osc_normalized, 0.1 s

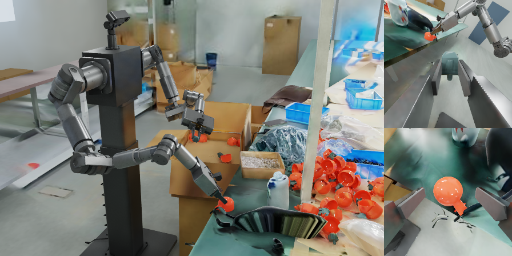R 699 -441 359, 56 31 -77, 47 -88 -1, 75. L 488 -134 452, 23 -91 -35, -84 -37 39, 21. Camera 1031 -1676 1093, -32 88 -34, 94 34 0

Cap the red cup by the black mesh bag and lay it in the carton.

[-0.001, 0.000, -0.002, -0.003, 0.004, -0.001, -0.90, 0.000, 0.000, 0.000, 0.000, 0.000, 0.000, 0.74]
